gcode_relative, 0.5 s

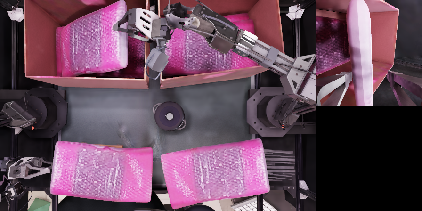R 228 92 321, 4 84 -54, 0 54 84, 53. L -204 390 120, -8 -100 -1, -1 -1 100, 53. Camera 8 -2 921, 2 0 -100, -1 -100 0

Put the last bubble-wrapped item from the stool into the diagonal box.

T1 G91 G1 X-1.1 Y-16.4 Z19.5 A0.1 B0.0 C-0.1 S53.6
T2 G91 G1 X-2.5 Y-23.5 Z-0.7 A-0.2 B0.1 C-0.2 S49.2
